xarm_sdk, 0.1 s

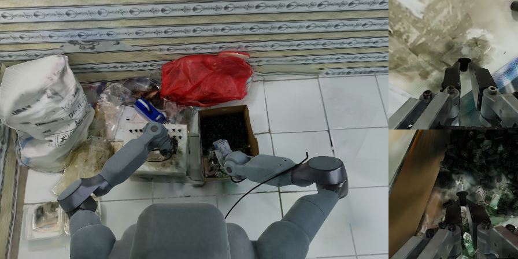R 437 -129 93, 37 19 -91, 46 -89 0, 8. L 438 67 124, 4 -19 -98, 72 -67 16, 12. Camera 49 -18 1552, 33 0 -94, 0 -100 0
right.set_servo_cartesian([436.5, -129.0, 93.1, 179.9, -24.7, 27.4])
right.set_gripper_position(66)
left.set_servo_cartesian([437.9, 66.9, 124.5, 170.8, 6.3, 45.9])
left.set_gripper_position(100)

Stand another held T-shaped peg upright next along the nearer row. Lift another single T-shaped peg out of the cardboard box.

right.set_servo_cartesian([434.8, -111.8, 123.2, 180.5, -25.6, 27.6])
right.set_gripper_position(25)
left.set_servo_cartesian([443.2, 69.1, 125.1, 168.2, -1.8, 41.3])
left.set_gripper_position(0)
